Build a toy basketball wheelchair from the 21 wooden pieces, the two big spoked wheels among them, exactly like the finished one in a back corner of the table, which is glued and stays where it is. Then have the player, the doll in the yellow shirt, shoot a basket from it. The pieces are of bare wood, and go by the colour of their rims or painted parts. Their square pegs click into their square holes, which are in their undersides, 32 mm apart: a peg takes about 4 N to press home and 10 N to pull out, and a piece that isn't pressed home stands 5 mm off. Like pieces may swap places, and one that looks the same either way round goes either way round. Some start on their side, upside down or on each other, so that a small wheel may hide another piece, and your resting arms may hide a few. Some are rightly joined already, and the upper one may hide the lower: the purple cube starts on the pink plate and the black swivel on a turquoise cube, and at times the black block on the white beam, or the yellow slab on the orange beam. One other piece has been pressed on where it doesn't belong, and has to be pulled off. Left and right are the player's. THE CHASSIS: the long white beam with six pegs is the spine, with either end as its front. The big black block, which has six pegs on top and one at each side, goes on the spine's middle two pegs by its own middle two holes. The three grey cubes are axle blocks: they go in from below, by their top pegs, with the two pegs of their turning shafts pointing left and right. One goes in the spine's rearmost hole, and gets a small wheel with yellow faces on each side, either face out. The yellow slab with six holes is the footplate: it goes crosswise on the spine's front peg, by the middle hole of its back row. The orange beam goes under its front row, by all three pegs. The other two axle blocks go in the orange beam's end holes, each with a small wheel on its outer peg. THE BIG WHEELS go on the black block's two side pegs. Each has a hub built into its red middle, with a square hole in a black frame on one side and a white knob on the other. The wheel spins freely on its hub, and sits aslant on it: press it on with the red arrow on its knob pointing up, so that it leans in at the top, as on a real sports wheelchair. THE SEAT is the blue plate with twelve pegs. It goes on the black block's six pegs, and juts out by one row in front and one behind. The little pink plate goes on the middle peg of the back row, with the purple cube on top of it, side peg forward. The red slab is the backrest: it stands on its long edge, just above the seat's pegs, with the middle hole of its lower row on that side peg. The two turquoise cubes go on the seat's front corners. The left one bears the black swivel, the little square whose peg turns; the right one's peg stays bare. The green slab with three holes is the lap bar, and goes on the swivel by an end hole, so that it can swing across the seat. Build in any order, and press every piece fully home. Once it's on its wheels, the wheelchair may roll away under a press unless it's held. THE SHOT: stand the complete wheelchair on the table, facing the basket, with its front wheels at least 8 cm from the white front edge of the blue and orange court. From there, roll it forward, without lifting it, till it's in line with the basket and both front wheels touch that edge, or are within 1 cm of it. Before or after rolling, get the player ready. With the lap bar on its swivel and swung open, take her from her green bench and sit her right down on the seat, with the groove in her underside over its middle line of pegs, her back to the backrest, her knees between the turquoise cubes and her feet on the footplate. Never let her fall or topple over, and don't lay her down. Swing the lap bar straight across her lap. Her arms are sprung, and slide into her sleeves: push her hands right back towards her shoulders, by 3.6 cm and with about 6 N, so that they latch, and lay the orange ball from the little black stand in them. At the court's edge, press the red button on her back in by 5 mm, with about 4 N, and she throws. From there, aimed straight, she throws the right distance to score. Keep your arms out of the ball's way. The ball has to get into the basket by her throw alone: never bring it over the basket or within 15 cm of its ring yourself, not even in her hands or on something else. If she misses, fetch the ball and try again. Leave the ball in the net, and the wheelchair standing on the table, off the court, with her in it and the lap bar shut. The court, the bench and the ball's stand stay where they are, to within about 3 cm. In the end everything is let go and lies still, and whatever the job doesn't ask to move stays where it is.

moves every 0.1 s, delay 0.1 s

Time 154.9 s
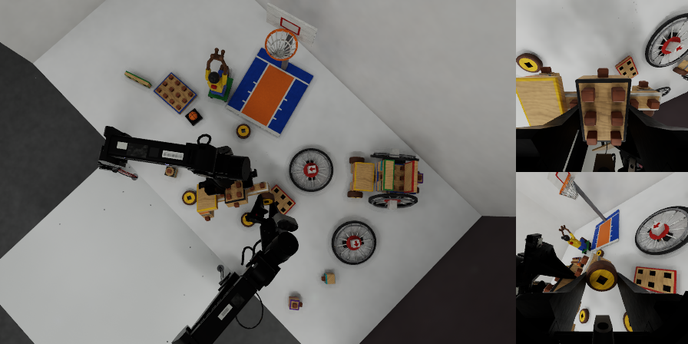C584 R506769260490545589569567473051 L485767264525592469596479517063

R499502499 L499505505
R499502499 L499505505
L499505505
L500504505502498501490
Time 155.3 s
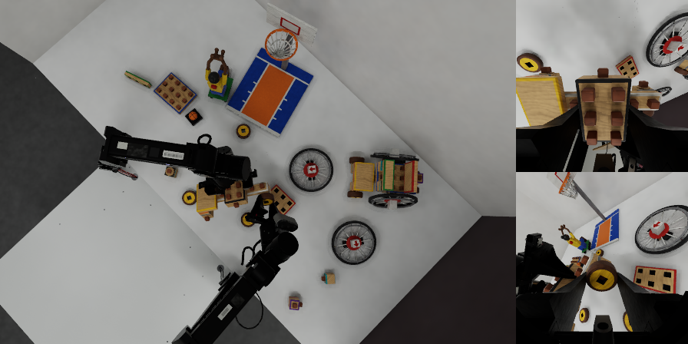C584 R506769259490546588569567473051 L485767264524592468597480517063

L500504505502498501490
L500503505
L500503505
L500502504
L500502504
L500502504
L500502504
L500502504
L500502504
L500501504
L500501504
L500501504
L500501504
L500501503
L500501503
L500501503
L500501503
R500500500501501500514 L500501503
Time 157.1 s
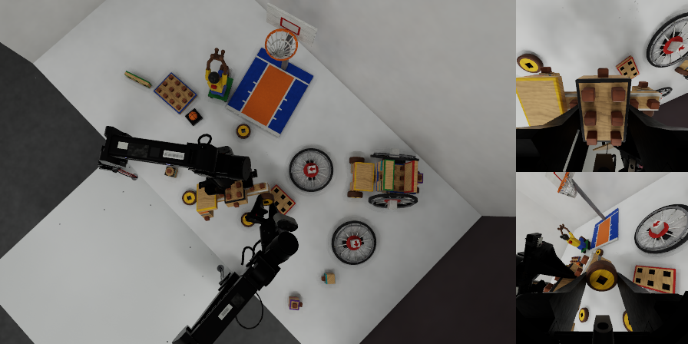C584 R506770259490546588569567473051 L485768264524592469597480517063

R500500500501500500514 L500501502
R500500500500500500511
L499495481492505499490
L498494474490507499490
